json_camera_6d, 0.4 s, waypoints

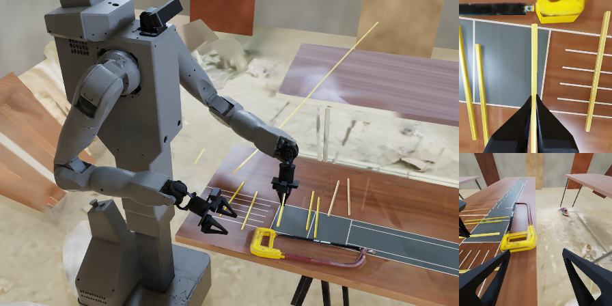R -1 240 1730, 87 48 -5, -35 54 -77, 89. L 207 194 1959, -8 96 28, -97 -14 20, 7. Camera 1298, 0 -83 -56
{"right": {"position": [-0.001, 0.240, 1.730], "rotation": [0.339, -0.689, -0.641, -0.346, 0.542, -0.766], "gripper": 0.089}, "left": {"position": [0.207, 0.194, 1.959], "rotation": [-0.228, 0.254, -0.940, -0.970, -0.141, 0.197], "gripper": 0.007}}

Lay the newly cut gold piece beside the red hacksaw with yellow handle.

{"right": {"position": [0.000, 0.239, 1.729], "rotation": [0.339, -0.689, -0.641, -0.346, 0.542, -0.766], "gripper": 0.089}, "left": {"position": [0.213, 0.209, 1.957], "rotation": [-0.229, 0.254, -0.940, -0.970, -0.140, 0.198], "gripper": 0.000}}
